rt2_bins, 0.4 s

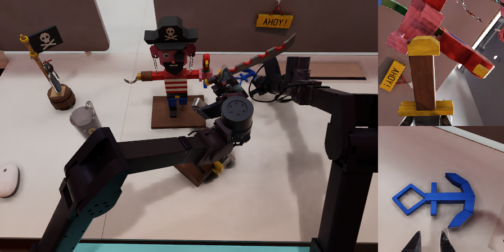R 591 -236 42, 69 43 -58, 53 -85 0, 15. L 439 -104 227, 100 5 0, -3 56 83, 21. Camera -21 -14 690, 54 2 -84, 2 -100 -1

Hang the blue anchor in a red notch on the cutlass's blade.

0 142 135 118 128 128 128 212 128 128 128 128 128 128 255
